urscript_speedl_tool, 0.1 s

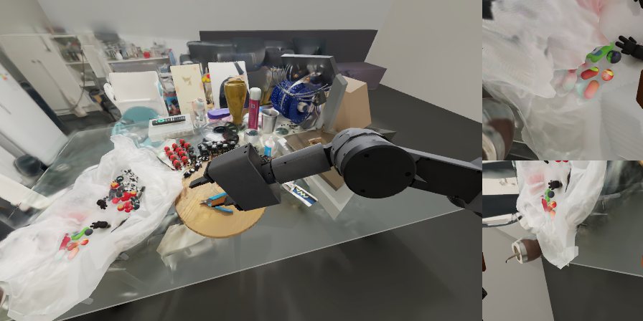R -77 304 224, -84 53 11, 53 85 -7, 68. L -545 309 181, -14 96 24, 86 0 51, 68. Base. Camera 529, 0 67 74, 100 0 0

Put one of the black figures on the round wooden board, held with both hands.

speedl(in_tool([0.000, 0.000, 0.000, 0.00, 0.00, 0.00]), a=5) # right
rq_move(0) # right
speedl(in_tool([0.000, 0.000, 0.000, 0.00, 0.00, 0.00]), a=5) # left
rq_move(0) # left
set_base([0.042, -0.032, -0.08])
